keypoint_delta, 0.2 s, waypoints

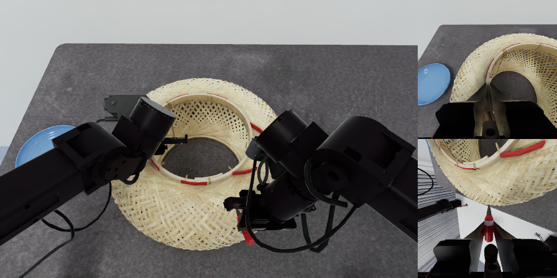R 66 482 135, -46 87 -15, 87 48 13, 17. L -127 509 338, -5 71 70, 100 1 5, 7. Camera 700, 1 84 54, 100 -1 0

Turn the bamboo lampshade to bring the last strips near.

R499502501515508502486491498 L493497520532500493546500503
